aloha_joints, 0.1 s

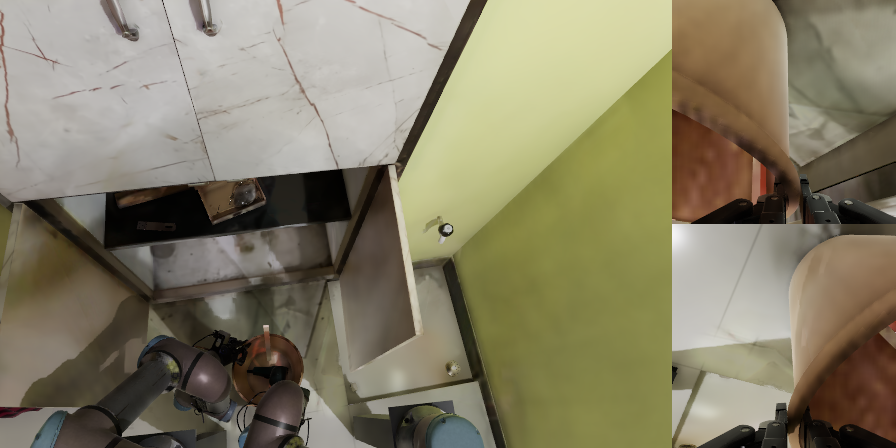R joints 158 33 63 -169 -122 132, 137 4 83, 40 -44 -80, 83 54 11, 13. L joints 62 59 42 -232 -113 14, 353 154 84, 36 -63 -68, 80 59 -12, 13. Camera 102 25 1999, 35 -13 -93, -10 -99 10
[1.085, 1.028, 0.732, -4.057, -1.964, 0.253, 0.15, 2.752, 0.574, 1.098, -2.945, -2.131, 2.310, 0.14]

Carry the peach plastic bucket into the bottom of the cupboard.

[1.113, 0.934, 0.883, -4.112, -1.967, 0.257, 0.00, 2.720, 0.517, 1.190, -3.012, -2.153, 2.254, 0.00]
